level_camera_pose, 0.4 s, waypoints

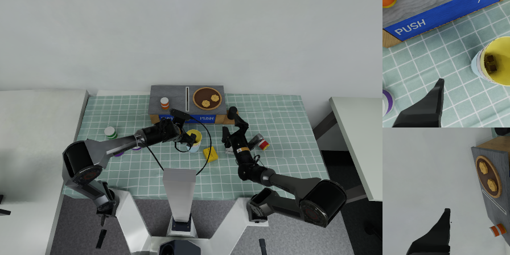R 175 702 453, -20 10 98, -36 92 -17, 78. L -33 760 423, 16 90 40, 92 1 -39, 95. Camera 914, 1 85 52, 100 -2 0
R544676363480510598464592483078 L492690356516590540592501461095

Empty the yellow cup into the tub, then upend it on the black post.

R544674363481508598462591485077 L500690356520588544591500459095
